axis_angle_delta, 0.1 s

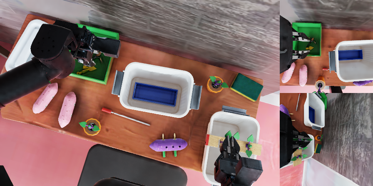R 270 -224 232, 82 7 -57, 8 -100 0, 6. L 433 264 133, 1 -12 -99, -100 -4 -1, 35. Camera 203 27 1049, 17 5 -99, 27 -96 0

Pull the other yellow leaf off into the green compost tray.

right gripper: 0.0
left position: 0.1 0.2 0.2; rotation: 0.51 -0.73 0.45 0.4; gripper: 3.6
